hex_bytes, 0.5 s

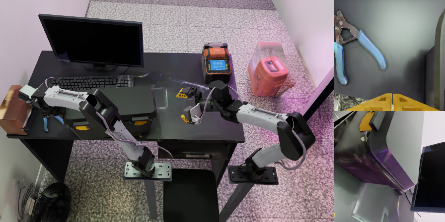R 64 929 675, -91 36 22, -23 -86 46, 93. L -486 998 700, -10 89 45, 99 3 16, 0. Camera 1143, 0 82 57, 100 0 0

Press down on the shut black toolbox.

7FB7FE7FE80080080000D8467C37D983181A818FFF
